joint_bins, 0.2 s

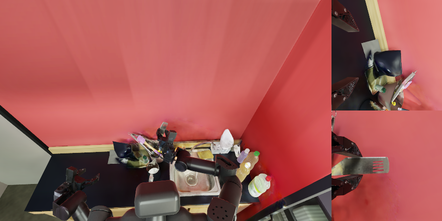R joints -65 -35 86 -106 -88 -18 -59, 615 -15 334, 94 18 -30, 5 -92 -39, 43. L joints 5 7 48 -130 -32 47 -91, 364 455 245, 75 -27 -60, -34 -94 -1, 103. Camera -65 -53 1286, 68 0 -73, -3 -100 -3

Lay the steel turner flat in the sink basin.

106 96 128 99 88 179 142 0 128 128 128 128 128 128 128 255
